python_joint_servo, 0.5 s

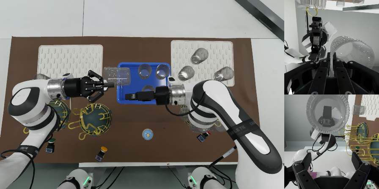R joints 21 5 2 -118 98 110 -36, 499 50 318, -4 100 -7, 3 -7 -100, 87. L joints -7 1 -2 -123 -95 98 -59, 548 111 331, 7 -100 0, 100 7 -6, 8. Camera 449 -1 856, 12 -2 -99, -1 -100 2
right.servo_j([0.368, 0.091, 0.030, -2.056, 1.703, 1.917, -0.627])
right.gripper.move(0.087)
left.servo_j([-0.127, 0.021, -0.032, -2.141, -1.659, 1.704, -1.025])
left.gripper.move(0.008)

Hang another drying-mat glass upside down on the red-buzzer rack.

right.servo_j([0.352, 0.271, 0.022, -1.862, 1.761, 1.881, -0.648])
right.gripper.move(0.088)
left.servo_j([-0.135, -0.004, -0.032, -2.189, -1.664, 1.722, -1.033])
left.gripper.move(0.000)
